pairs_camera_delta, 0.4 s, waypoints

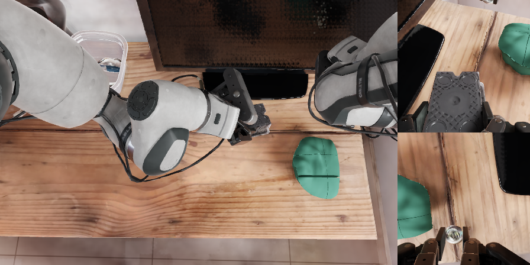R 331 -48 824, 1 32 95, 14 -94 31, 24. L 119 -34 842, 62 6 79, 30 91 -30, 68. Camera 884, 0 -31 -95

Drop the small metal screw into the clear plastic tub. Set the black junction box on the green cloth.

R: position x=+0 y=+0 z=+0 rotation rx=+0.4 ry=-0.1 rz=+0.6 grip=-24 | L: position x=+40 y=+3 z=+27 rotation rx=+3.6 ry=+10.9 rz=-0.8 grip=-40
